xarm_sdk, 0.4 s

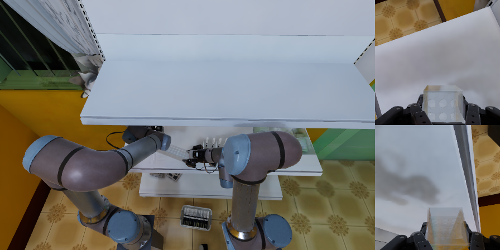R 393 69 617, 27 73 -63, -93 36 2, 58. L 484 306 623, 2 11 -99, 93 -36 -2, 58. Camera -109 29 1656, 57 3 -82, 2 -100 -2
right.set_servo_cartesian([393.0, 69.1, 616.6, 178.4, 50.7, -112.5])
right.set_gripper_position(566)
left.set_servo_cartesian([484.2, 306.1, 622.6, -178.9, -6.3, 68.6])
left.set_gripper_position(566)

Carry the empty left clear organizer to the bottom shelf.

right.set_servo_cartesian([342.9, 47.2, 627.6, 176.4, 49.0, -110.9])
right.set_gripper_position(177)
left.set_servo_cartesian([422.7, 287.6, 625.6, -177.6, -4.5, 71.6])
left.set_gripper_position(170)
